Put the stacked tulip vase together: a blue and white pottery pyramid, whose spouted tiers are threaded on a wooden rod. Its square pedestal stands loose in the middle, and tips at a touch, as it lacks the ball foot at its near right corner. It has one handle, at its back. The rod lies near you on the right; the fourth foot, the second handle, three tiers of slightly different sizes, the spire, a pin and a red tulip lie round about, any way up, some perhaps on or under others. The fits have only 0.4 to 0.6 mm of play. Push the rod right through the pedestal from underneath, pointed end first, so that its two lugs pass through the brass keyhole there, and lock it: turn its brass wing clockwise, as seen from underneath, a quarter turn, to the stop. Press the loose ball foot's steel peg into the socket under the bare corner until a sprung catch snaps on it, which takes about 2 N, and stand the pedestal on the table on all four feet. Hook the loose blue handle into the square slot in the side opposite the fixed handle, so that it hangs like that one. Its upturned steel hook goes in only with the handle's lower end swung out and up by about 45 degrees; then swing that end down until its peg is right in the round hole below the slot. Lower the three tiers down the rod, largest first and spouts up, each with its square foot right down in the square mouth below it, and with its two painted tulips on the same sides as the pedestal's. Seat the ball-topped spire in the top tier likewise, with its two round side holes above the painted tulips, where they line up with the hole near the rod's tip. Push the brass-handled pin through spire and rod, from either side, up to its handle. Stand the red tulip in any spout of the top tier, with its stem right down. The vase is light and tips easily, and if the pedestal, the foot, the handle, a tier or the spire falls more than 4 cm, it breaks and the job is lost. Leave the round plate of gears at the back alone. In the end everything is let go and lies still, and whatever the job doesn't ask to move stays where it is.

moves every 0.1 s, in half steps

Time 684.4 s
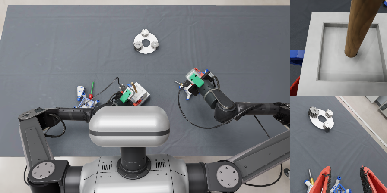C573 R552717343470548583568449554032 L492772336558559556571497429070

R514500499 L493506512506496502490
R512500499500504500500 L491506511506498502490
R512500499 L493506512506498502490
R510500499 L491506511506496502490
R512500501 L489506511506496504490
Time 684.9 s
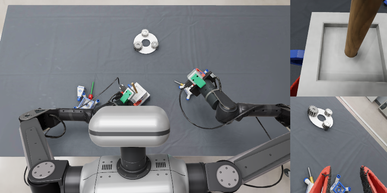C573 R553717343471548583568450553032 L492773336558558556571497429070

R512500501498504500500 L491506511506496504490
R512500501 L491506511506496502490
R512498501 L493506512506498502490
R512500501 L491508511504498502490
R512500501500504498500 L489510511504496504490
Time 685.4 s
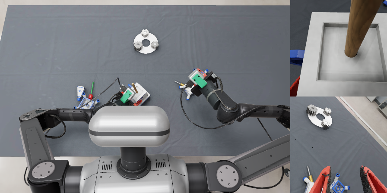C573 R554717342471548583568450553032 L492773336559558556570498429070

R512498501 L489512511504496504490
R510498501 L489512511504496504490
R510498501 L489514509504496504490
R508498501 L487514509504496504490
R506498500 L487512509502496504490
